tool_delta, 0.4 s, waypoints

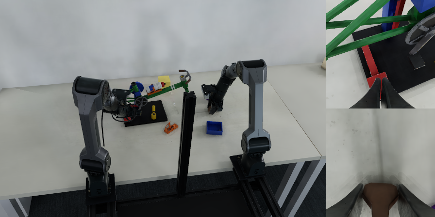R 254 983 1120, -26 97 -2, -7 0 100, 37. L -155 918 1016, 12 74 66, 98 0 -18, 0. Camera 1000, 1 66 75, 100 -2 0

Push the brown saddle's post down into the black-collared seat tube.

R515510455495505506463 L500500500500500500500
